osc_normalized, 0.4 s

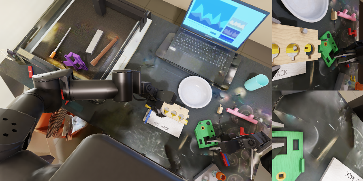R 323 -325 27, -32 37 -87, 76 65 0, 30. L 363 -48 89, 5 -70 -71, -100 -6 -1, 71. Camera 166 16 899, 24 13 -96, 49 -87 0

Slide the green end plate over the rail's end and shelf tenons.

[-0.014, 0.019, -0.036, 0.000, 0.000, 0.000, 0.51, 0.000, 0.000, 0.000, 0.000, 0.000, 0.000, 0.43]
